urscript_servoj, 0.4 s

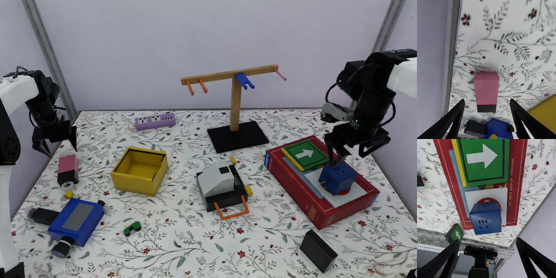R joints 12 100 95 -85 -1 -8, 308 -334 178, 1 1 -100, 34 -94 0, 88. L joints 11 135 123 -79 1 -10, 446 481 71, -2 -1 -100, 36 -93 1, 75. Camera -166 0 647, 76 2 -65, 1 -100 -1
servoj([0.2034, 1.7458, 1.6639, -1.4840, -0.0111, -0.1483]) # right
rq_move(16) # right
servoj([0.1877, 2.3548, 2.1448, -1.3808, 0.0122, -0.1795]) # left
rq_move(52) # left

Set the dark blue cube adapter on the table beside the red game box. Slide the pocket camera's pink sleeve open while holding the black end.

servoj([0.1980, 1.7460, 1.6639, -1.4833, -0.0211, 0.8591]) # right
rq_move(17) # right
servoj([0.1907, 2.3537, 1.9389, -1.1734, 0.0105, -0.1835]) # left
rq_move(53) # left
